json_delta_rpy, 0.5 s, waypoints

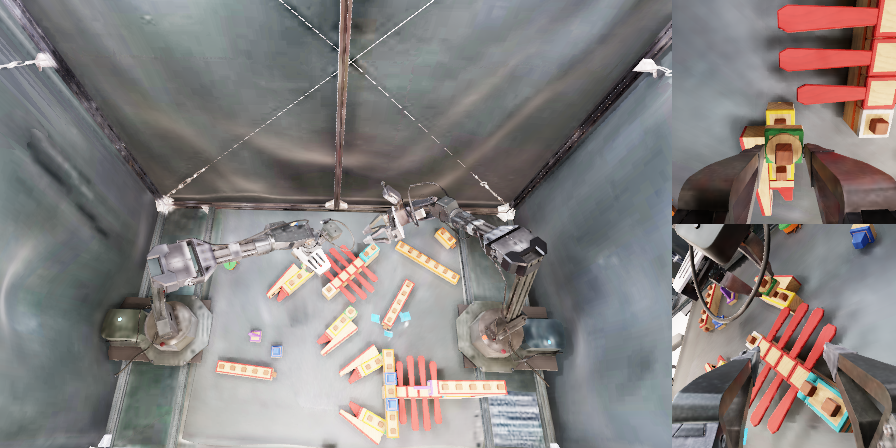R 269 -91 140, -27 89 -37, 77 -3 -64, 47. L 188 87 89, -1 -1 -100, -73 -68 1, 30. Camera -220 17 1235, 43 -1 -90, 2 -100 2

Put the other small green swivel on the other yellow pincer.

{"right": {"position": {"x": -0.8, "y": -1.8, "z": -7.0}, "rotation": {"roll": 0.3, "pitch": -0.4, "yaw": 0.1}}, "left": {"position": {"x": 3.0, "y": 1.9, "z": -16.7}, "rotation": {"roll": 0.3, "pitch": 0.3, "yaw": 0.9}, "grip": 0.00}}
